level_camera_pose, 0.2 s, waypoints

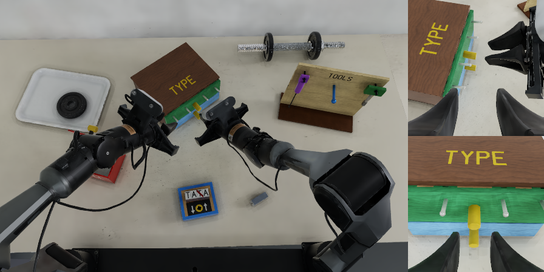R 15 760 382, -53 53 66, 78 -1 63, 28. L -88 663 312, 47 67 57, 77 0 -64, 36. Camera 865, 0 92 38, 100 -1 0
R504690345447553566578499563028 L478666328547567557577500436036

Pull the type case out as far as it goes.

R502690346446553566577500563028 L478666328547567557577500437035
